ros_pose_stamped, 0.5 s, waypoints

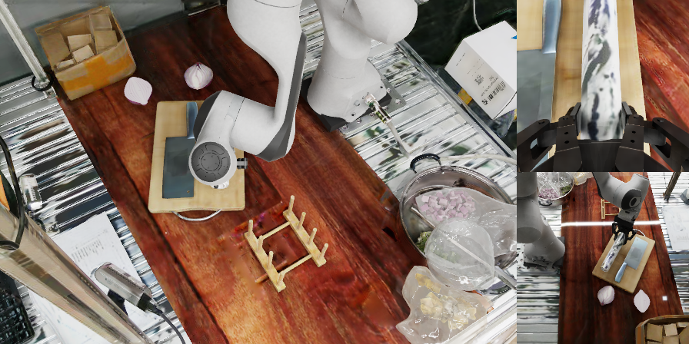R 375 49 54, -23 -43 -87, -88 47 -1, 42. Camera 578 556 1000, -25 -41 -88, -87 49 2
pose: {position: {x: 0.3747, y: 0.0488, z: 0.0542}, orientation: {x: 0.497, y: -0.830, z: 0.132, w: 0.215}}
gripper: {position: 0.0420}

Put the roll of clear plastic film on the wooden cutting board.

pose: {position: {x: 0.3771, y: 0.0473, z: 0.0499}, orientation: {x: 0.496, y: -0.831, z: 0.134, w: 0.213}}
gripper: {position: 0.0659}
